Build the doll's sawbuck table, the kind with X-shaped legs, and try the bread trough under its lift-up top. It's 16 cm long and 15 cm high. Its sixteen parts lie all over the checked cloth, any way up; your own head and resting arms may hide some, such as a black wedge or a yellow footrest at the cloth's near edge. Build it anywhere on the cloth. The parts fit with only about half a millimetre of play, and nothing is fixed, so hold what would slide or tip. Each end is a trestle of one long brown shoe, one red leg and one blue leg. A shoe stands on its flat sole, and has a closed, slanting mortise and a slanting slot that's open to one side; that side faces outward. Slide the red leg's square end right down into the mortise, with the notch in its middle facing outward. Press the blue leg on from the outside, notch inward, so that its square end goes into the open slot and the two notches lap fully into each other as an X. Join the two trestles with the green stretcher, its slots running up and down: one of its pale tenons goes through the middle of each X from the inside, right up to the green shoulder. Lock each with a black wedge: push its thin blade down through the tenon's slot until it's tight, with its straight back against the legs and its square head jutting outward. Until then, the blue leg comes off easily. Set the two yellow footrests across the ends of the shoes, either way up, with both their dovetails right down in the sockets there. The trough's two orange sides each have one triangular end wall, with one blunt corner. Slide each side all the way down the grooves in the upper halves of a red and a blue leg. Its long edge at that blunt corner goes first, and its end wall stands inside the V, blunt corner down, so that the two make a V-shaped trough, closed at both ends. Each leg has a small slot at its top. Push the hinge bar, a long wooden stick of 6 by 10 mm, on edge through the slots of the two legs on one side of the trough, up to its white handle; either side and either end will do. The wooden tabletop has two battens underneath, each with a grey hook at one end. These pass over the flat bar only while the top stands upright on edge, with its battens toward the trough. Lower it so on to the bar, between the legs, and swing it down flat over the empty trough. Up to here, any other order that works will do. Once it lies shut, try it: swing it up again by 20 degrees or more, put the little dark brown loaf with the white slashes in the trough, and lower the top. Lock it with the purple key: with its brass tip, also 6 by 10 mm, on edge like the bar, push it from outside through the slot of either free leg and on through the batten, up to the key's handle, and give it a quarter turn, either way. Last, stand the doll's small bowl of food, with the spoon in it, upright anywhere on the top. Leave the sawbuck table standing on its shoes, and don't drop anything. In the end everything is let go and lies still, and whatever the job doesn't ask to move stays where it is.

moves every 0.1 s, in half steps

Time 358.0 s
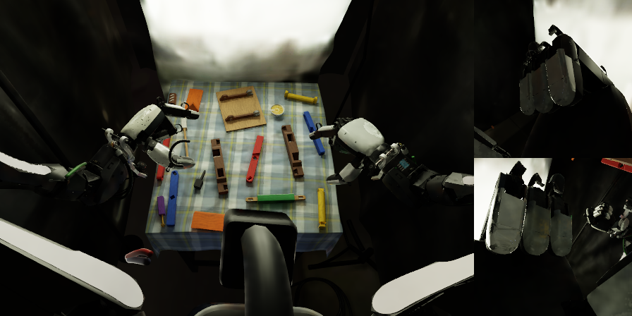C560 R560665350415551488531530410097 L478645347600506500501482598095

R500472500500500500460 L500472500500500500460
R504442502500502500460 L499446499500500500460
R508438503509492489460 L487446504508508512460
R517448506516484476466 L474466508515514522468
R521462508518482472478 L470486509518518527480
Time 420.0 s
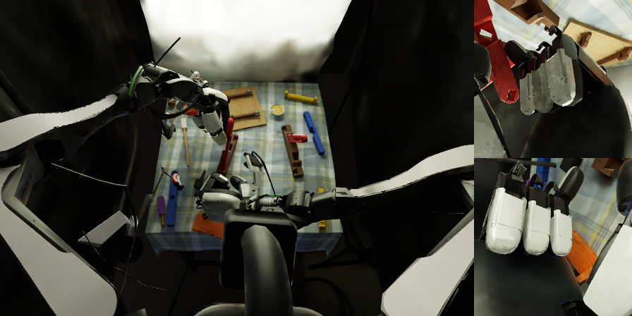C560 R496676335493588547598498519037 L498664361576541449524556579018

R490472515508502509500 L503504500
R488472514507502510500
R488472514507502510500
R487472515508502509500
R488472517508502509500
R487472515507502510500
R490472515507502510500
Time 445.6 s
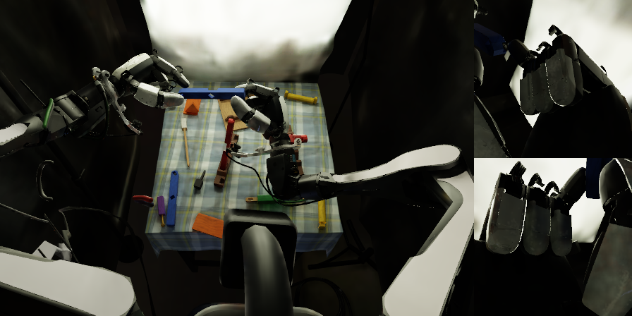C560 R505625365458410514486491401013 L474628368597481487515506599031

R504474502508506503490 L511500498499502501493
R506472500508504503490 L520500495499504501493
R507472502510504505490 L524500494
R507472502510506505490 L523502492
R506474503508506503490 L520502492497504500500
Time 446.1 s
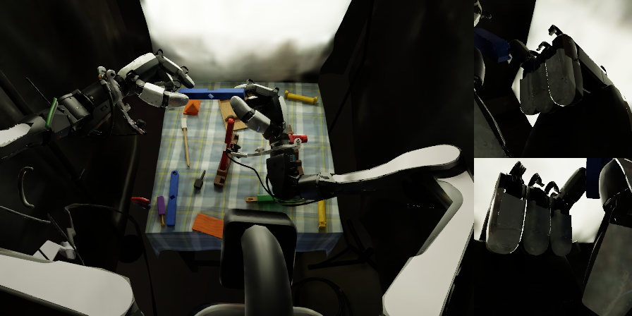C560 R505625365458410514486491401013 L477628368597482485516506598030

R507474502508506503490 L519500494
R507472502510506505490 L517500495
R506472500510504505490 L519500494
R506474500511506503490 L513500496
R507474502510506502490 L506500497
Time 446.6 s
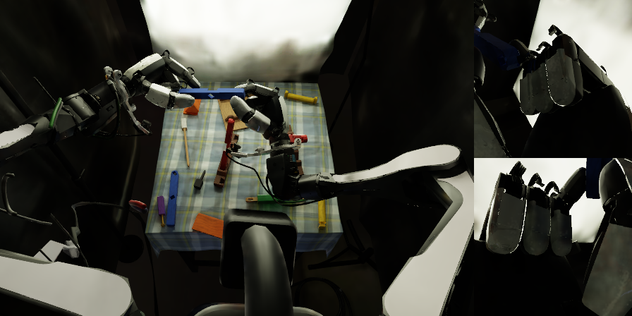C560 R505625365458410514486491401013 L480628367597482484517507598029

R507474502508506503490
R507474502508506503490
R506474503510504505490
R504474502510504505490
R506474500508506503490
R507474502508506503490
R507474502508506503490
R506474500510504505490
R506474500510504505490
R506476503508506503490
R507474502508506503490
R507474502508506503490
R506474500508504503490 L500500500500502500472
R506474500510504505490 L500500500500502500472
R507474502510506505490 L500500500501500501485
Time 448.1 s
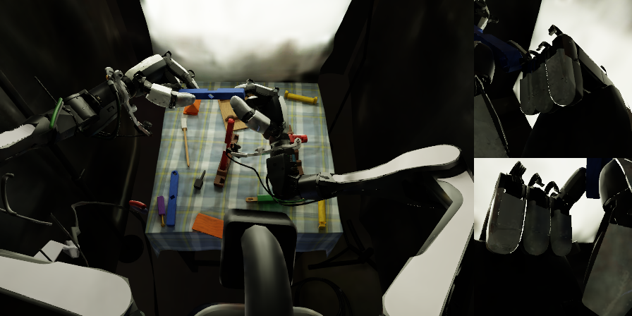C560 R505625365458410514486491401013 L480628367597481484518508598013

R506474503508506503490 L501500501500500500490
R507474502508506503490 L501500501500500500490
R506474500508506503490 L499500501500500500490
R506474500510506505490
R506472500510504505490
R507474502510504505490
R507474502508506503490
R507474502508506503490
R507474502508506503490
R506474503510506505490
R504474502510504505490
R506474500508504503490
R507474502508506503490
R507474502508506503490
R506474500510506505490
R506472500510506505490
R507474502508506503522
R507474502508506503522
R506472500510504505515
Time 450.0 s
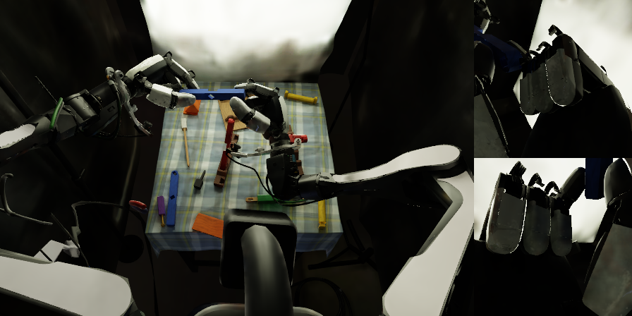C560 R505625365458410514486491401021 L481628367597482484518508598012

R506472500510504505510
R506474503510506502507
R506474503508506503506
R507474502510506505505
R507474502510506505505
R507474502508506503505
R507474502508504503500
R506474500508504503500
R506474503508506503500
R513494499508506503500
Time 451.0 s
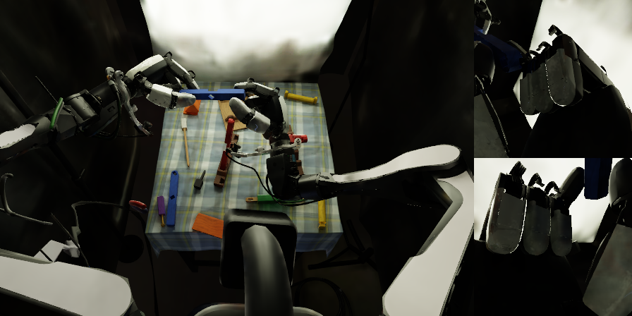C560 R505625365458410514486491401026 L481628367597482484518508598012

R520512495508504503500
R526522495510506502500
R524522497508506500500
R517482498508506503500
R507444499508504503500
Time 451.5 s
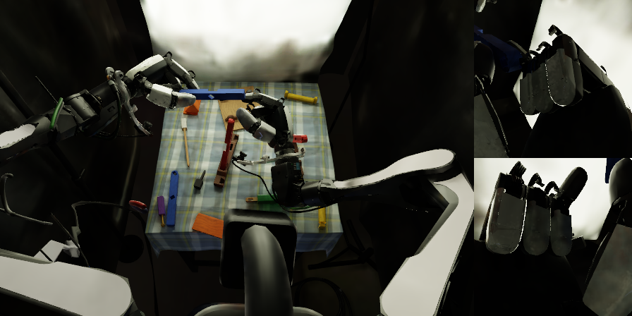C560 R508632364458411515486490401026 L481628367597482484518508598012

R523424481511504503500
R546422468511506503500
R552436471511506503500
R558450465510506502500 L499480501504498496490
R564458457508506503500 L499456501509498492490
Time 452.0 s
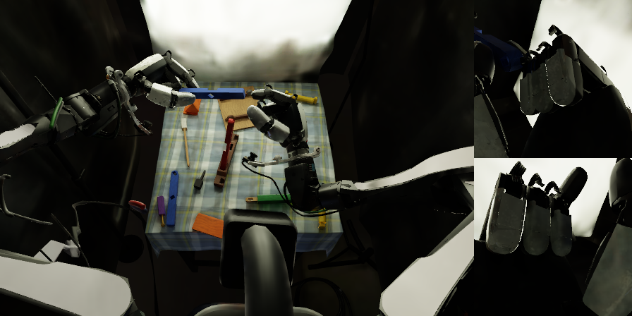C560 R515622356458410514487491401026 L480626367597481484517506598012

R554464463508506503500 L499454501509498492491
R545468475510508502500 L497446500517500495491
R537470479510506502500 L499436499526500498491
R525472485508504503500 L500446497534500507491
R516474493508506503500 L499470496535502514491
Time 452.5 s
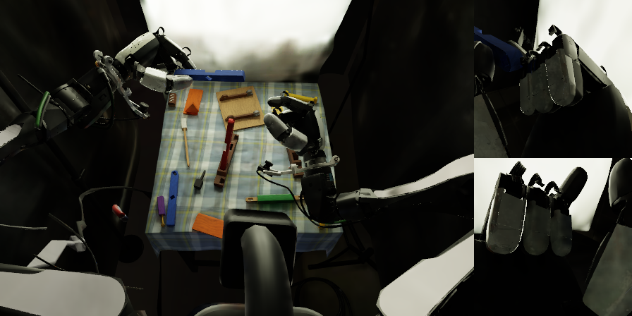C560 R522620351458410514487491401026 L480614368597485481517486598012

R510476499508506503500 L502486493532504519491
R507478499510504502500 L503494492532502522491
R507478499510504502500 L503498492532502522491
R508478500508506503500 L505504490529504522491
R506476500510506505500 L506506492528504524491
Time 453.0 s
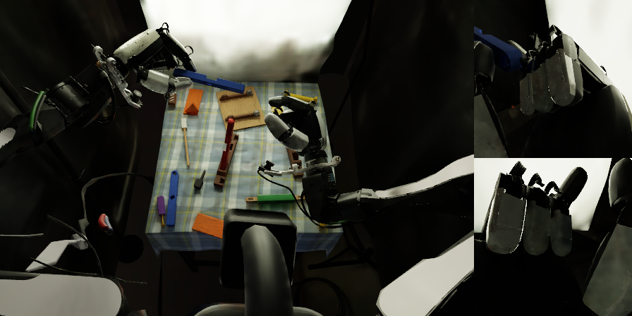C560 R523620351458410514486491401026 L480615367597512478524465590012

R504476499510504505500 L506508492529504525491
R501460501513504505500 L505508490529504525491
R498444507514504506500 L506506489529504522491
R494456511510504490500 L506506489529504522491
R491478514505504473500 L509506489528504524491
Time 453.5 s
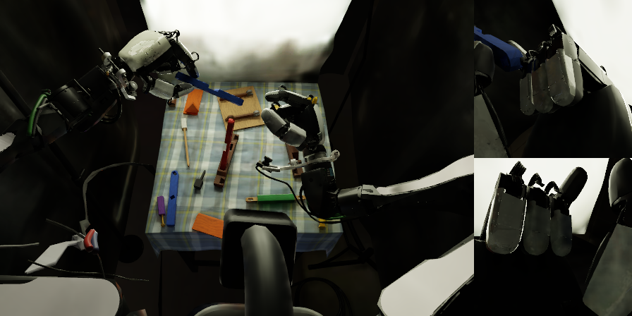C560 R520618352453413513487493401026 L481618366590539483536449578012

R495488515502504468500 L506506489529504525491
R501488516501506466500 L506506489530504524491
R501486513504504466500 L506506489530504524491
R501484513505502468500 L507506488528506524491
R501486516507502466500 L507508488526506525491
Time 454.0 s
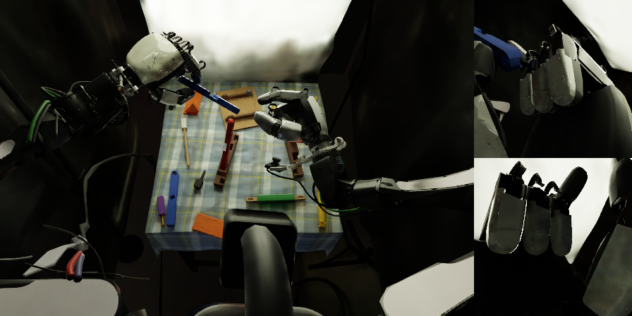C560 R517623354426435515486493401026 L482620364578562494551441562012

R501484518508500465500 L506510489529506525491
R501484518510500466500 L506508489529506525491
R501484521510498466500 L507508488528506524491
R502486523511496468500 L507508488529506525491
R502484526511496468500 L507510488527508526491
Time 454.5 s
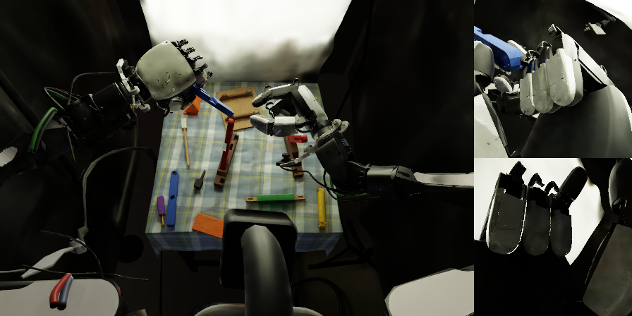C560 R515627356409461510491496400026 L483621363564576509566440546012

R501486527514496468500 L507508488527508526491
R499484528515494469500 L507508490529506525491
R495486527514490471500 L506510489528508524491
R492486524514488471500 L509512486526510525491
R492486527515486472500 L507510488529510525491
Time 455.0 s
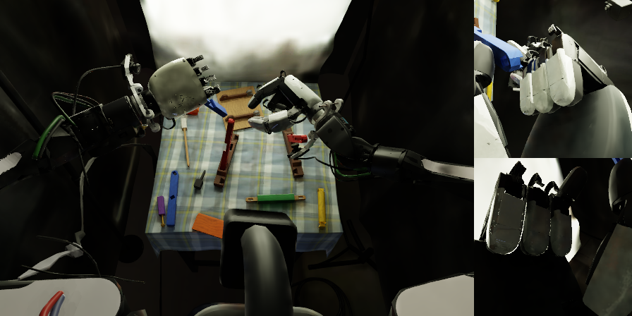C560 R514632358400493497503502400026 L484624361546585527581448526012

R492486527516486474500 L509510486528510524491
R492488529518484475500 L509512486526510525491
R489488527516482476500 L512512486526510525491
R489490529518482475500 L510514488526512525491
R486488529519482477500 L510516488526512525491
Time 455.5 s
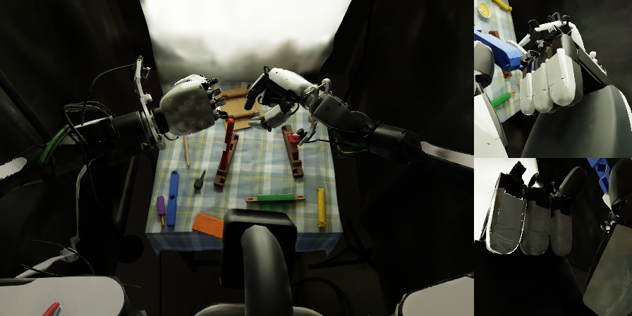C560 R512636361405523477525507403026 L485626360528583548593465506012

R486488529519480479500 L509516489528512524491
R485488528519478479500 L512516486525514523491
R486492529521478478500 L513518485525516523491
R484492529520478481500 L512516486528516524491
R484492529522476482500 L509526486523516525491
